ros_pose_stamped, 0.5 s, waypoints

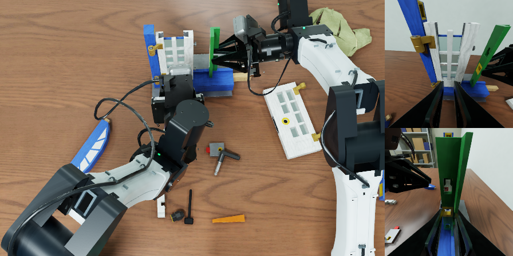R 484 -17 134, -3 98 -20, 100 3 -1, 22. L 415 70 150, 95 7 -29, 7 -100 0, 17. Camera 34 36 901, 34 0 -94, 0 -100 0
right_pose: {position: {x: 0.4842, y: -0.0174, z: 0.1337}, orientation: {x: -0.542, y: -0.555, z: -0.436, w: 0.457}}
right_gripper: {position: 0.0218}
left_pose: {position: {x: 0.4154, y: 0.0698, z: 0.1496}, orientation: {x: -0.804, y: -0.030, z: -0.594, w: 0.019}}
left_gripper: {position: 0.0170}

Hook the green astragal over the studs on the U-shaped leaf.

right_pose: {position: {x: 0.4846, y: -0.0097, z: 0.1457}, orientation: {x: -0.526, y: -0.558, z: -0.442, w: 0.465}}
right_gripper: {position: 0.0000}
left_gripper: {position: 0.0156}
